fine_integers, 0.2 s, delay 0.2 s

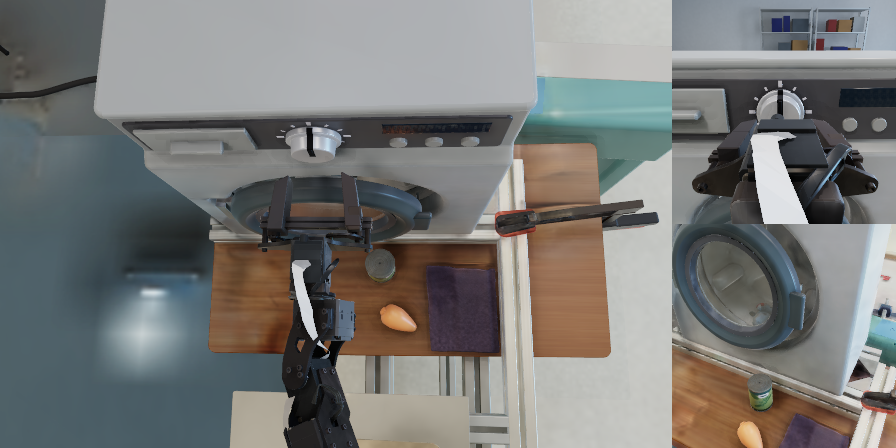R 310 72 413, 100 1 -2, 1 -100 0, 47. Camera 168 -4 927, 21 11 -97, 4 -99 -10
31002,7191,41303,-22415,-114,-21892,4681

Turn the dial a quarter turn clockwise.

31681,7297,41577,-22349,-158,-21989,4755
